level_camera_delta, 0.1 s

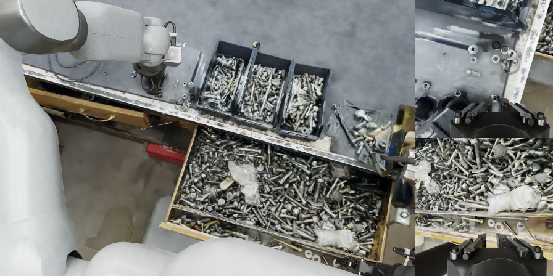R 361 1049 -22, -38 91 18, 88 42 -23, 20. L -139 998 444, 0 100 1, -3 1 -100, 14. Camera 1010, 0 96 30, 100 0 0

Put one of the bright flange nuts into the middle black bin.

R500500500500500500501 L501500499500499500486
